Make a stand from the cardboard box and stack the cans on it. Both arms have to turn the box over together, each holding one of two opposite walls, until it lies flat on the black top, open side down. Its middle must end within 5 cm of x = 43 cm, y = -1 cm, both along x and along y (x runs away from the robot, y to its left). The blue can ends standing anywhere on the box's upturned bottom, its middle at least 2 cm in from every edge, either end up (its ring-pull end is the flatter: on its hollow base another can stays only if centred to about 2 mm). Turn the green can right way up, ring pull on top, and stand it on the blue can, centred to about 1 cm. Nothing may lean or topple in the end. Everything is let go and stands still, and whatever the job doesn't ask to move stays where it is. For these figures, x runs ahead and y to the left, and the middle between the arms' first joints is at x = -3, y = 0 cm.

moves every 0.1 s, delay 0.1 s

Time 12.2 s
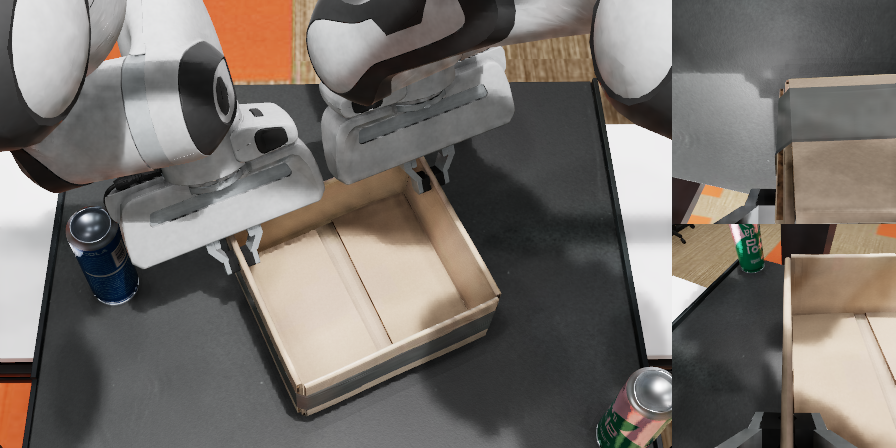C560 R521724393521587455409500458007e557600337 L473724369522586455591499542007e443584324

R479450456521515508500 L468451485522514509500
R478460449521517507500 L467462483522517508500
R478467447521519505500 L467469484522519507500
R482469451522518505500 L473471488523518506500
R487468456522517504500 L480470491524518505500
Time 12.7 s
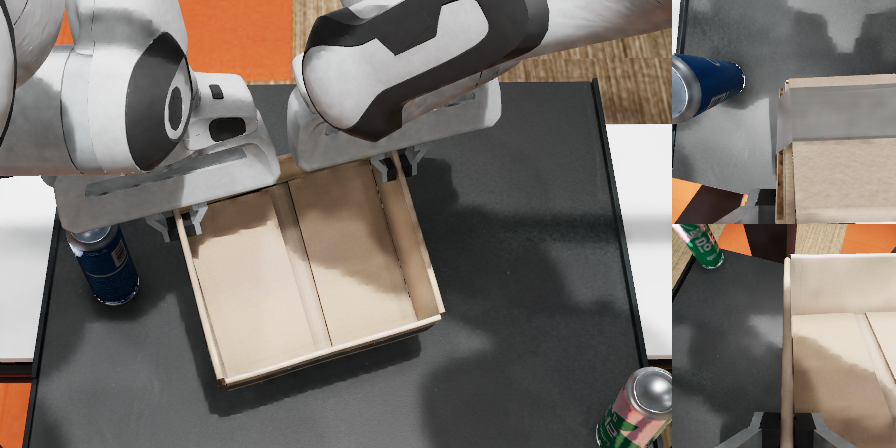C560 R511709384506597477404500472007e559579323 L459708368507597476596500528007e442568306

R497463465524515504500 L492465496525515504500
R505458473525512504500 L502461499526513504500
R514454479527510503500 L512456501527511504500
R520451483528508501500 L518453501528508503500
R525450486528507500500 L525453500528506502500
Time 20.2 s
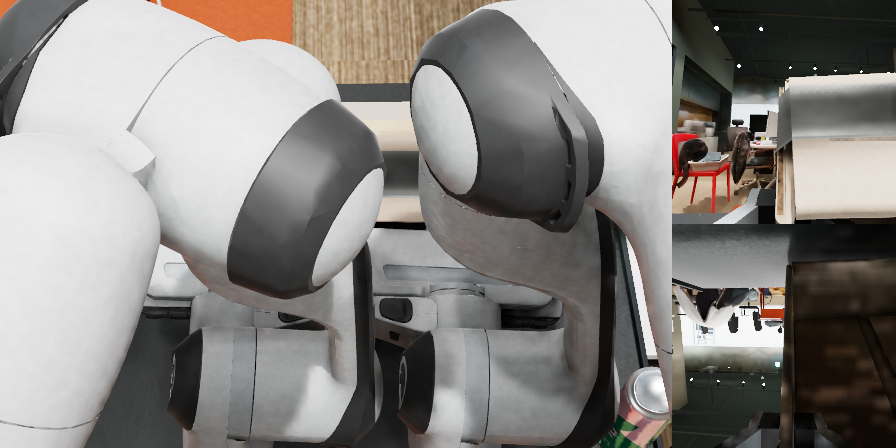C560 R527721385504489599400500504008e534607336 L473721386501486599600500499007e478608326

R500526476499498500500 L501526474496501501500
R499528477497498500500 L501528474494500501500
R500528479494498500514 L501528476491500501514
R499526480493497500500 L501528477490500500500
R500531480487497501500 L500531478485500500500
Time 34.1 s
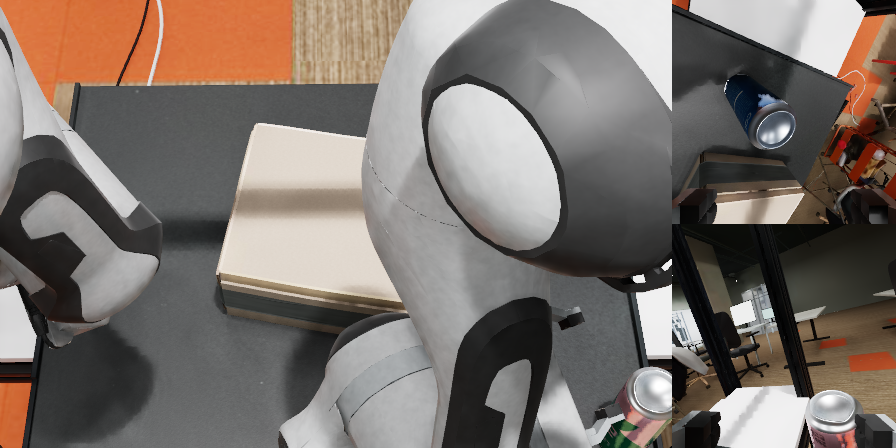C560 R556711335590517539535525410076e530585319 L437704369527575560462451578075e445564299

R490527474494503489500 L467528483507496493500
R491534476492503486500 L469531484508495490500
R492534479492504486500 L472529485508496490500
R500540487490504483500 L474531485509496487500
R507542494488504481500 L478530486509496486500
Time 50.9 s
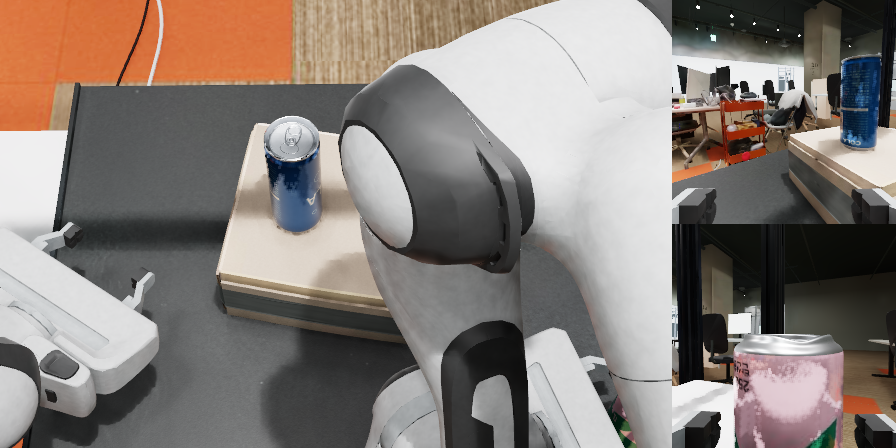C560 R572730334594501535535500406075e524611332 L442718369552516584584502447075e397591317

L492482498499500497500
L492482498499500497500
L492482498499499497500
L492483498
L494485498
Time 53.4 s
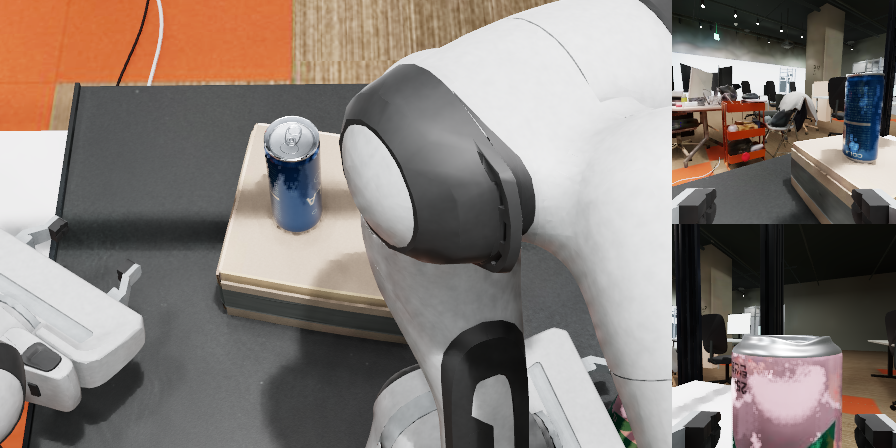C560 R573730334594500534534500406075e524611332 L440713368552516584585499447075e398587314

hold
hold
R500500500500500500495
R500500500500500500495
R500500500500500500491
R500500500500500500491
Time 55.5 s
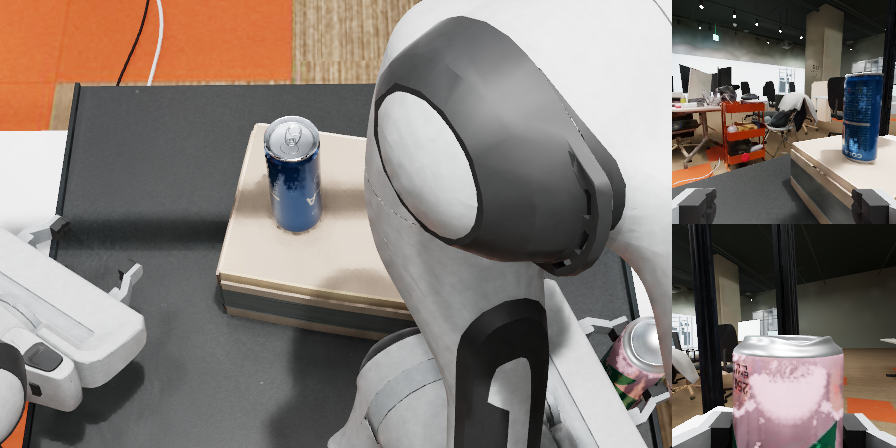C560 R567709340591500541541507409052e527591323 L440713368553515584585500447075e398587314

R471461526504480502500
R468466528504478502500
R465470530505477502500
R470473526504479501500
R468473527505479502500
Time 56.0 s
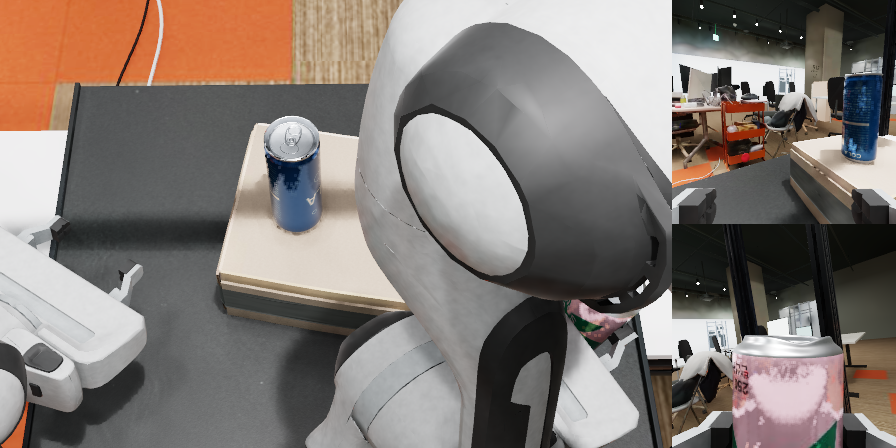C560 R555701351580502560559516421052e528582315 L440713368553515584585500447075e398587314

R465473528505478503500
R469474524505480502500
R467474525505479503500
R464473527506478504500
R468475523505480504500
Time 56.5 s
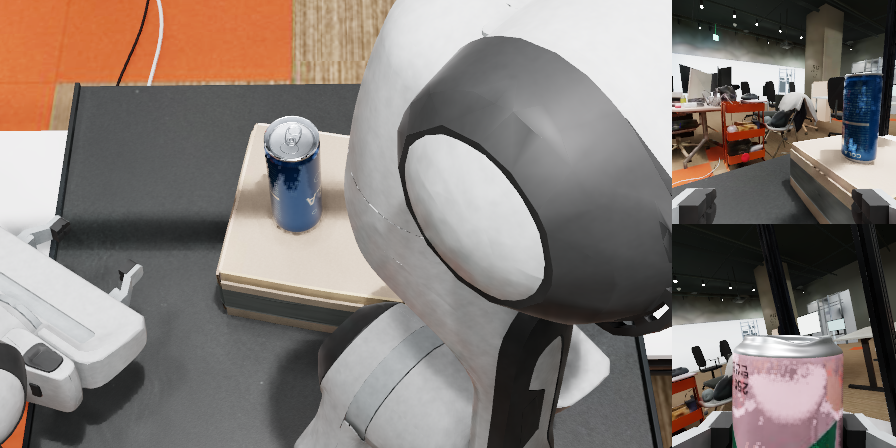C560 R544697361566501575573523435052e528579312 L440713368553515584585500447075e398587314

R466474524505480505500
R464474526505479506500
R468476523504481506500
R478479515515487524500
R487482508525492542500
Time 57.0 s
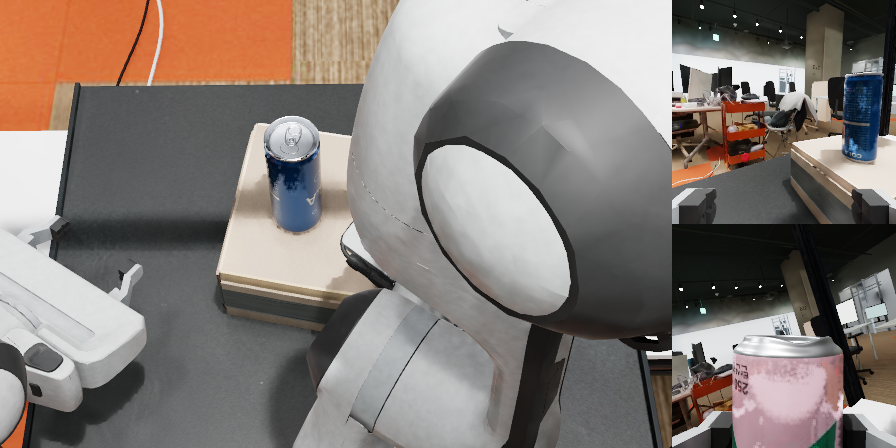C560 R534693369551501586581535452052e529576310 L440713368552515584585500447075e398587314

R493485504532494556500
R494487502535494562500
R495487502536495564500
R496487501537495565500
R496487501537496566500
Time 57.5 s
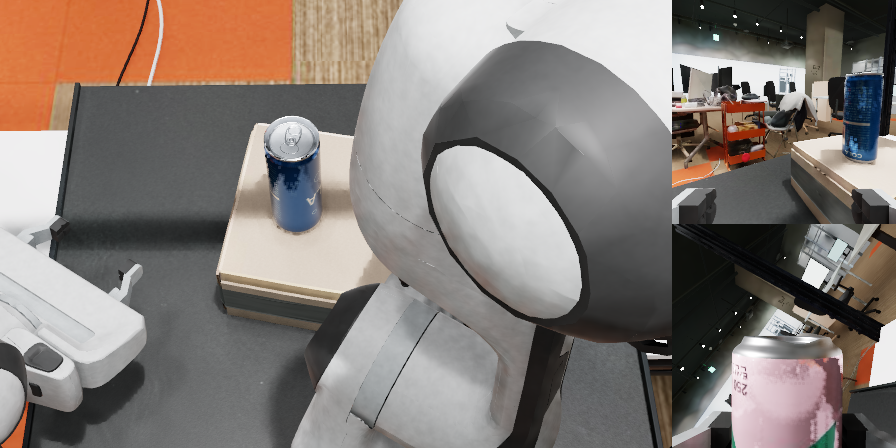C560 R533693370550501587527595483052e530576310 L440713368552515584585500447075e398587314

R497486501538496566500
R497486501538496566500
R497486501539495565500e506490491
R497486501538495563500e505491491
R496486501528495546500
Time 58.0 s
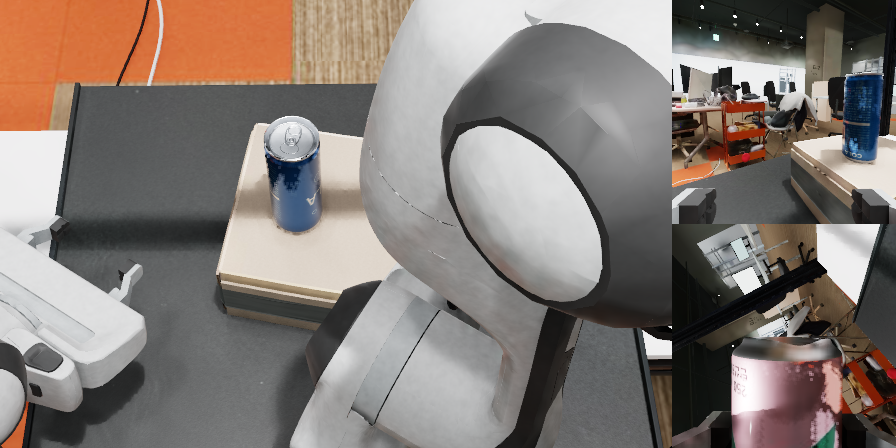C560 R533693370550502586446579530052e532576311 L440713368552515584585500447075e398587314

R496486501528495546500
R483479506521491534500
R470473511516488526500
R459467515511485517500
R465468514507487510500
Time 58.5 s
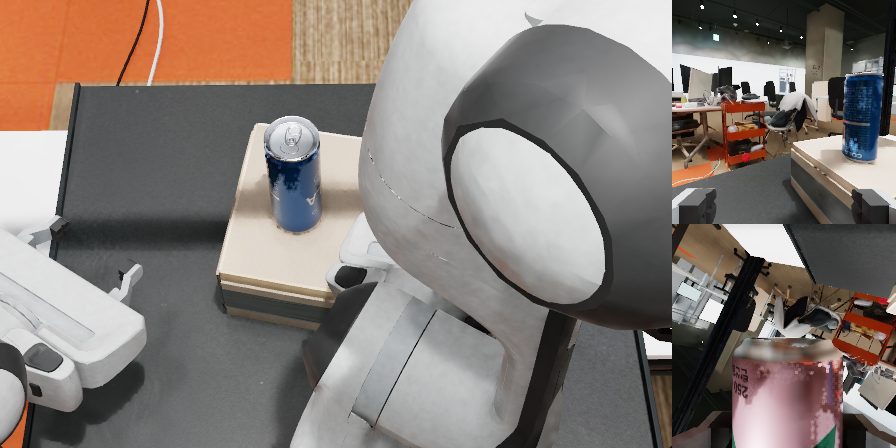C560 R528691371545501589418540541052e532575310 L440713368552515584585500447075e398587314

R463465515506487509500
R462465515505486510500
R457464517505485511500
R464468513504487508500
R463467513503487508500
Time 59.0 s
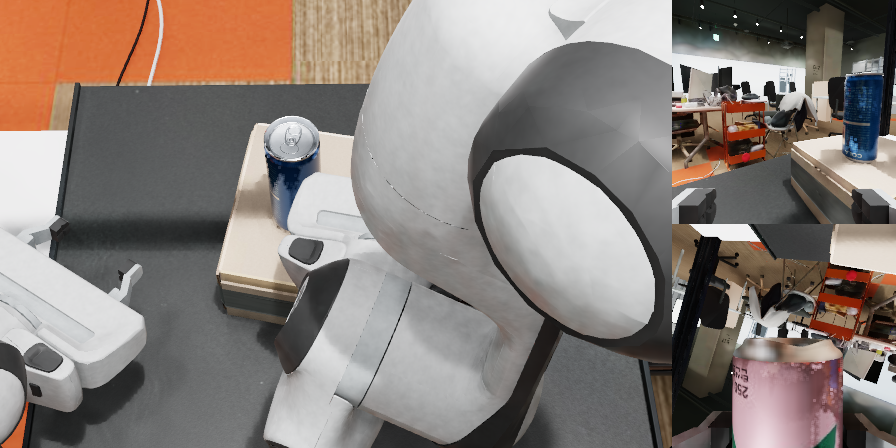C560 R517685376535501594410528533052e533572306 L440713368552515584585500447075e398587314

R460467513503486509500
R455466515504484511500
R464469512504487508500
R462471513503487509500
R462474512503486509500
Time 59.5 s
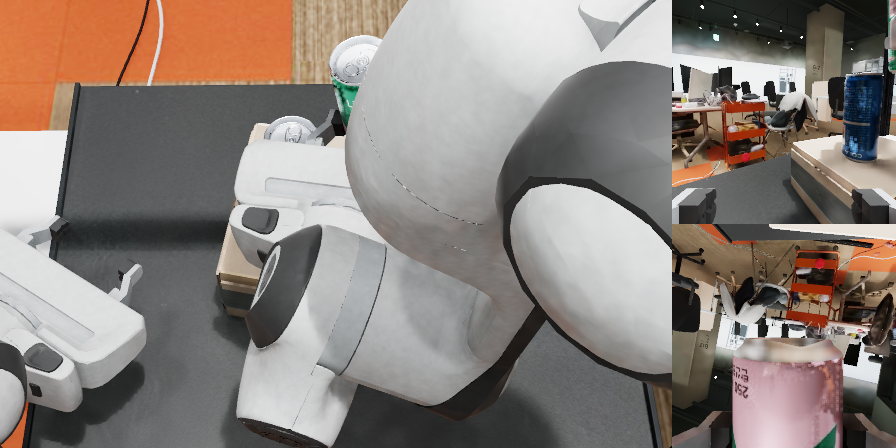C560 R504678382522501597404515522052e535569303 L440713368552515584585500447075e398587314

R461475512503486509500
R464475511503487508500
R474479507502490505500
R478485506502491504500
R481490504502491503500
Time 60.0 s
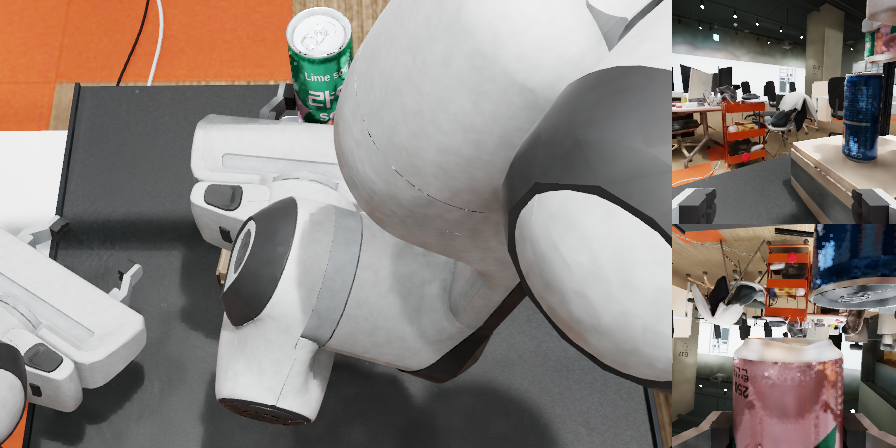C560 R494675385513501599401505513052e535569302 L440713368552515584585500447075e398587314

R481494504502491503500
R482497504501492502500
R482499505501493502500
R482499505501493502500
R482499506501493502500
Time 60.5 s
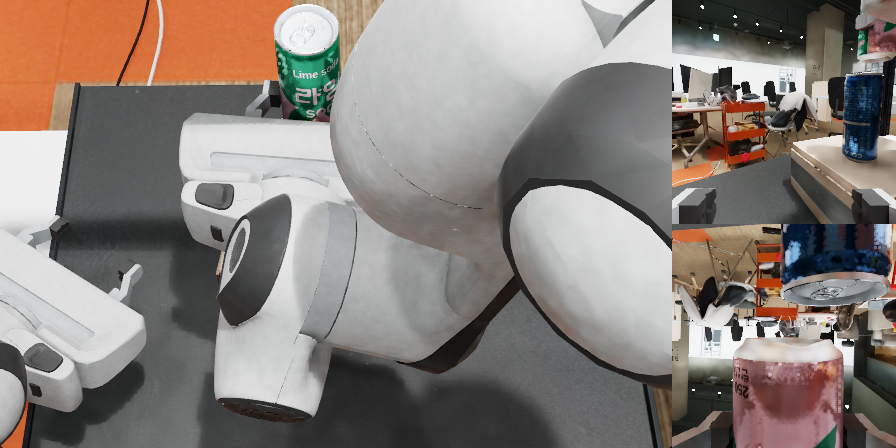C560 R491676386509501600400502509052e534569303 L440713368552515584585500447075e398587314

R482499506501493502500
R484498505501494501500
R487496504501494501500
R489494503502495500500
R490493502502495500500
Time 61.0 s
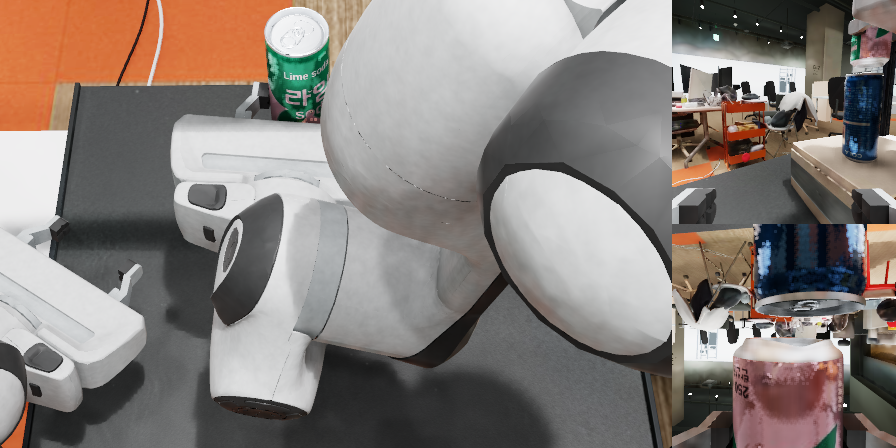C560 R489677387507501600400500507052e533571305 L440713368552515584585500447075e398587314

R490492502502495500500
R490492502502495500500
R492493501501496500500
R496494501
R498496500
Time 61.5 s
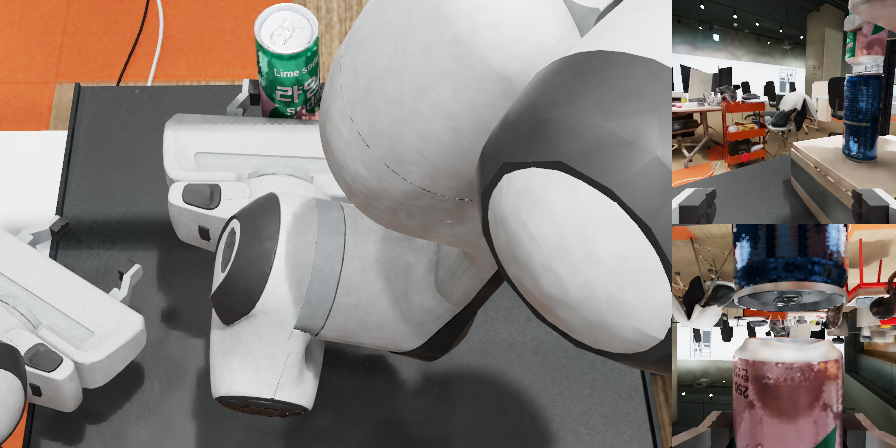C560 R486676388503500600400499503052e533571305 L440713368552515584585500447075e398587314

R500497499
R501497499
R502497499
R502496499
R502496499
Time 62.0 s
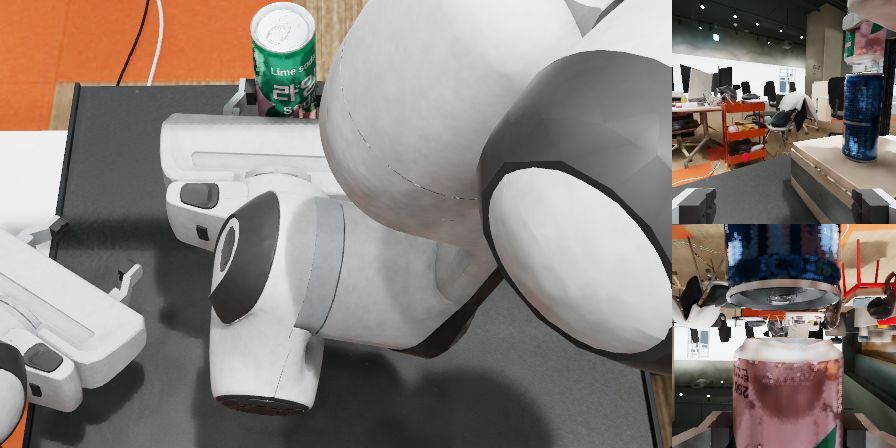C560 R486676388502500600400499502052e534571305 L440713368552515584585500447075e398587314

R501497499
R501499498
R501500497
R502501497
R501501497
R501500498
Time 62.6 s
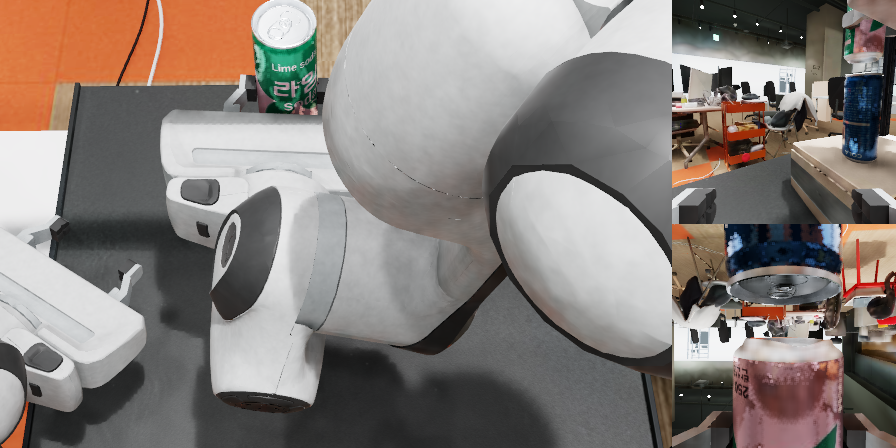C560 R486676388502501600400499502052e534570304 L440713368552515584585500447075e398587314

hold
hold
hold
hold
hold
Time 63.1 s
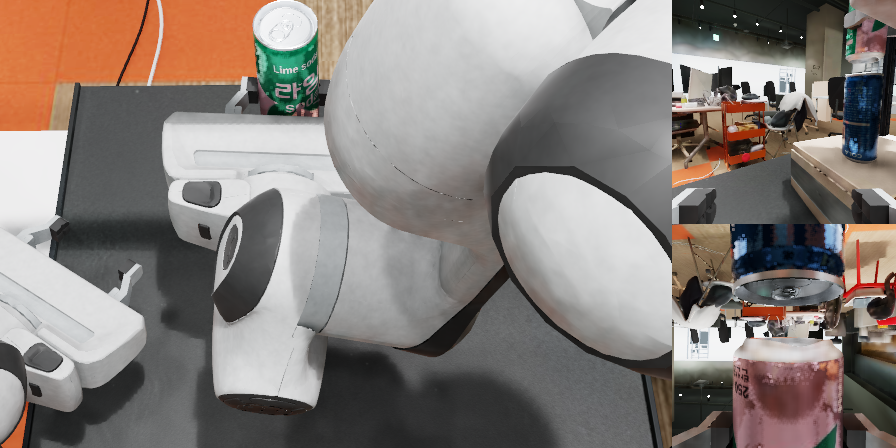C560 R486676387502501600400499502052e534570304 L440713368552515584585500447075e399587314

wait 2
R499504499
R499507498
R499509498
R499511499
R498513500
R498514501
R497515501
R497515501
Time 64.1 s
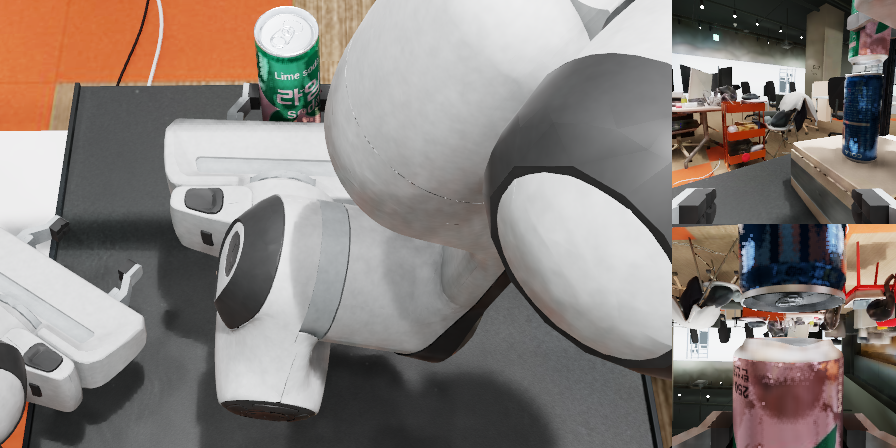C560 R487677387502501600400500502052e534570304 L440713368552515584585500447075e399587314

R496514502
R496512502
R495510503
R495509503
R495509503
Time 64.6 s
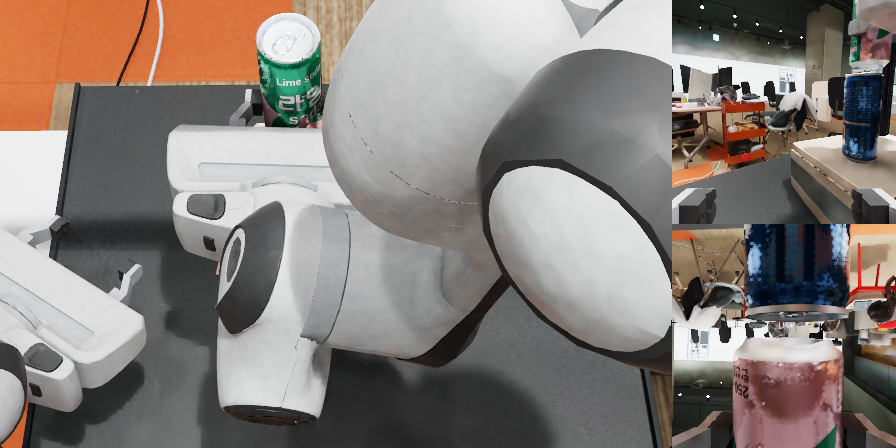C560 R487678386502501600400501502052e533571306 L440713368552515584585500447075e399587314

R495509503
R495509503
R495507503
R496505503
R498502502
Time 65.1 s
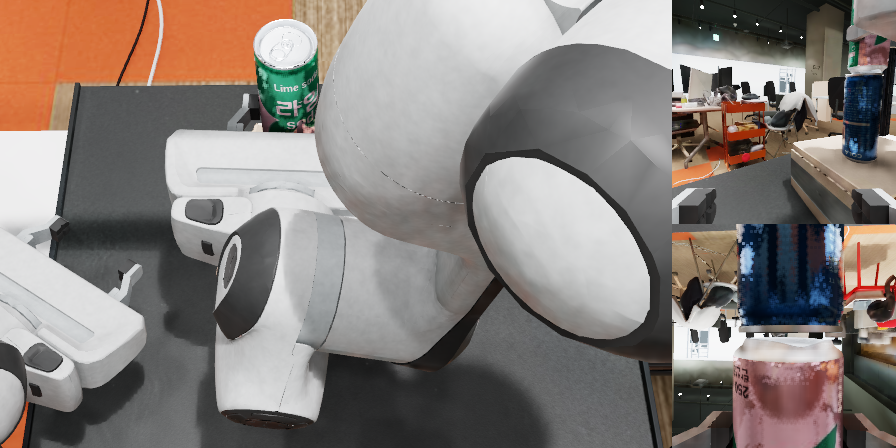C560 R486680387502500600400500502052e532573307 L440713368552515584585500447075e399587314

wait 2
R502499500
R502499500
R502499500
R502499500
R502499499
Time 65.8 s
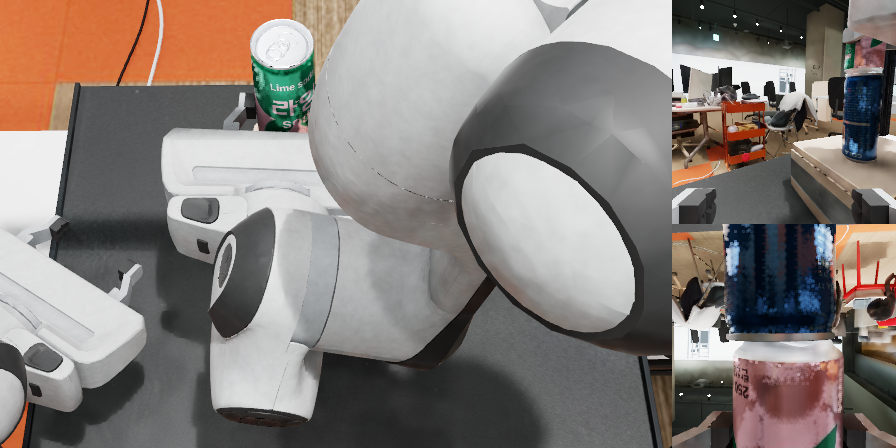C560 R486681387502500600400500502052e532574308 L440713368552515584585500447075e399587314

hold
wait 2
R501499499500500500518
R501499499500500500518
R501499499500500499514
R501501498
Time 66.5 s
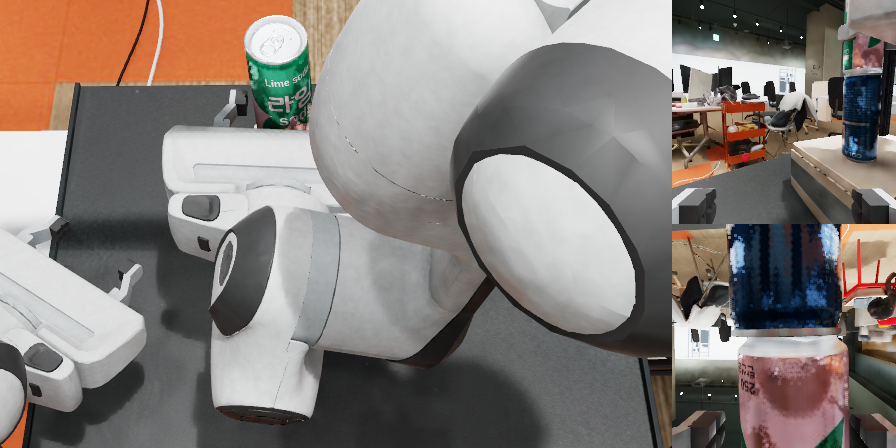C560 R486680388503499600400499503071e532573307 L440713368552515584585500447075e399587314

R501503497
R501503497
R500502485499500499508
R500500474499500499508
R500492462500500500506
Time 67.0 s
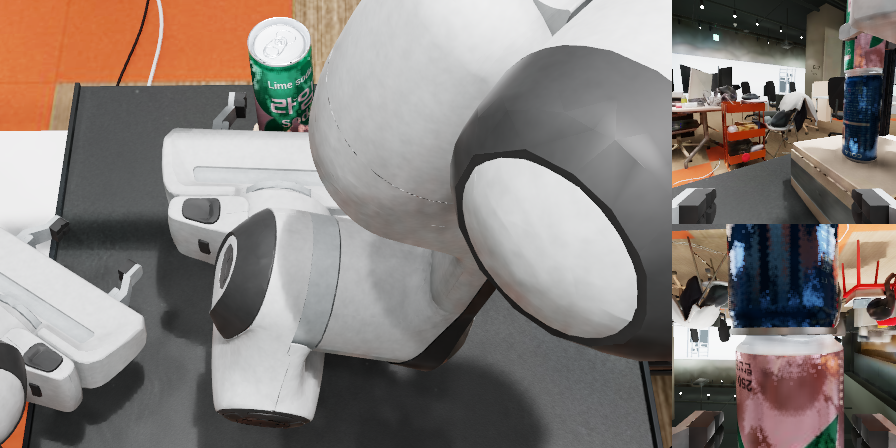C560 R486680386502500600400500502074e532573307 L440713368552515584585500447075e399587314

R500484457
R502479458
R503480468
R504475465501503501500
R505471460500504501500
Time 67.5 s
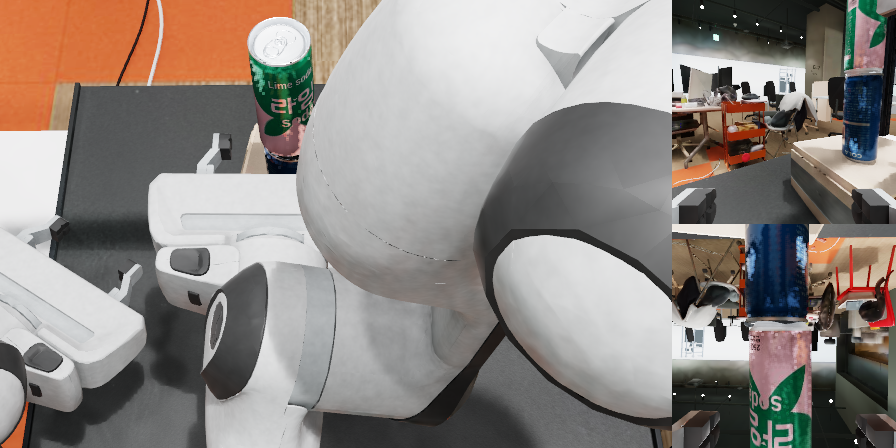C560 R484676373499500600400500499077e532568299 L440713368552515584585500447075e399587314

R504476467500503501500
R504482476
R505489488
R506496495499503499500
R504500498499504499500
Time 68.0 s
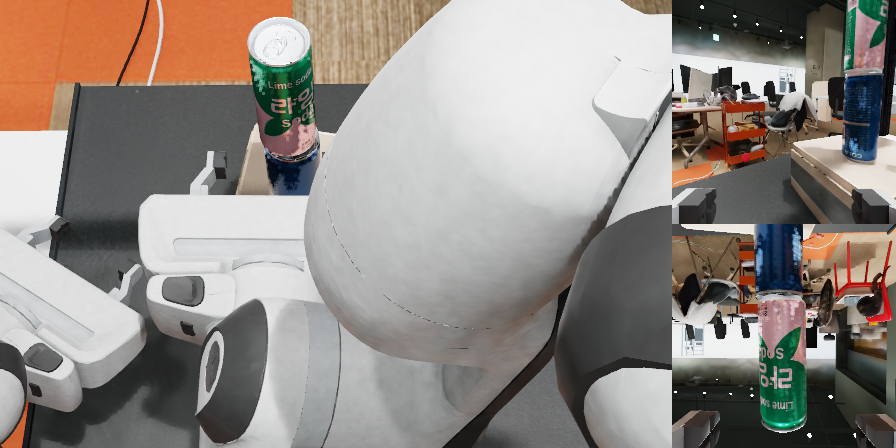C560 R485670365499499600400500499077e535564291 L440713368552515584585500447075e399587314

R503501498499504500500
R501500498499503500500
hold
hold
R500498502
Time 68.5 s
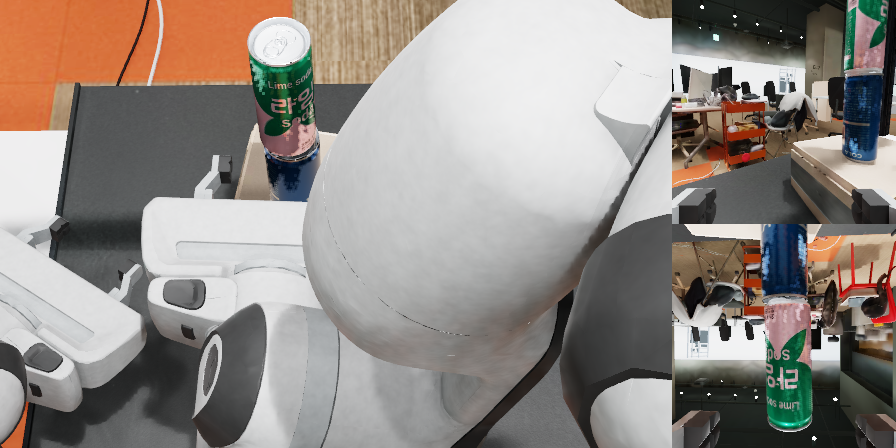C560 R485671364502500600400499502077e535564291 L440713368552515584585500447075e399587314

R500498503
R500498503
R499499503
R499499501
hold
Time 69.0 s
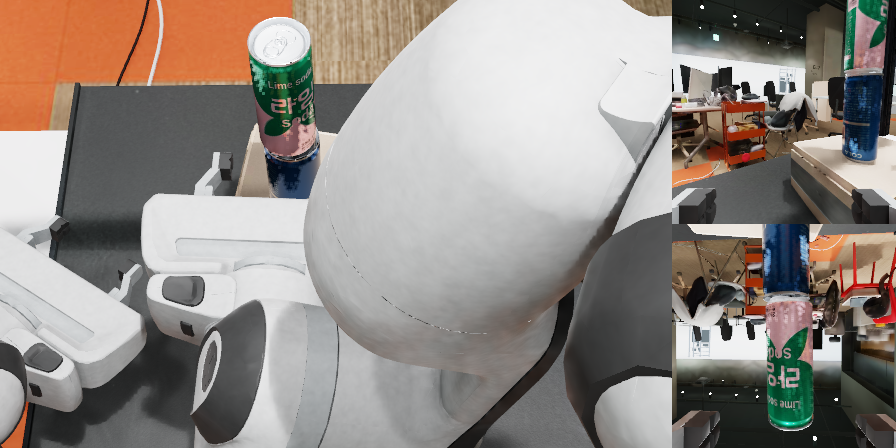C560 R486670364503500600400500503077e535563291 L440713368552515584585500447075e399587314

hold
hold
hold
hold
hold
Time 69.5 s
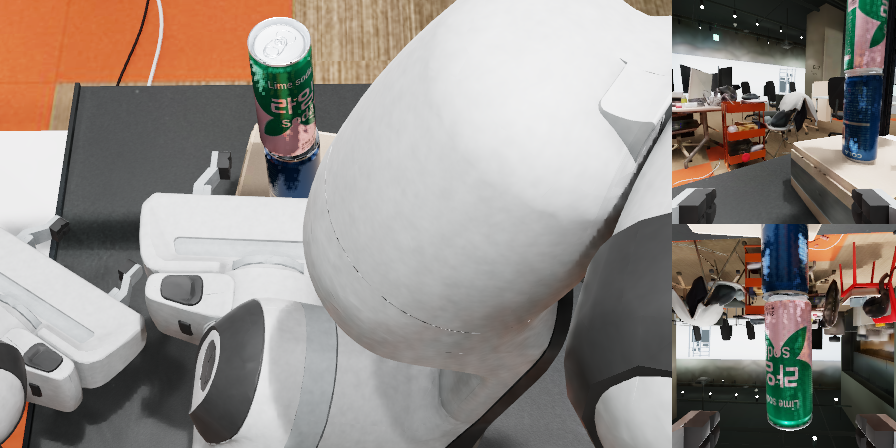C560 R485670364502500600400500502077e535563291 L440713368552515584585500447075e399587314

hold
hold
hold
hold
hold
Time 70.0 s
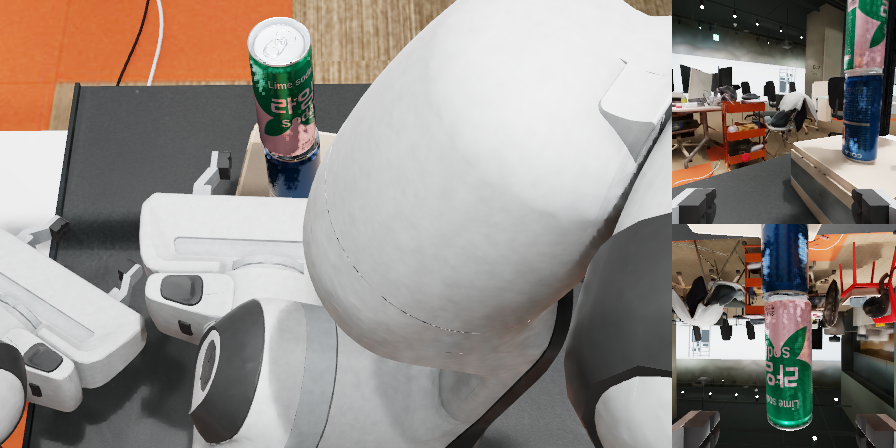C560 R485670364502500600400500502077e535563291 L440713368552515584585500447076e399587314

hold
hold
hold
hold
hold
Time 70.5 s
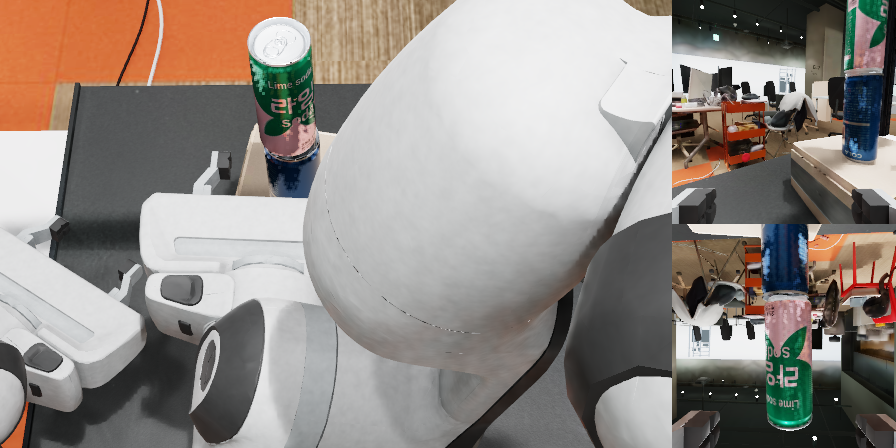C560 R485670364502500600400500502077e535563291 L440713368552515584585500447076e399587314

done
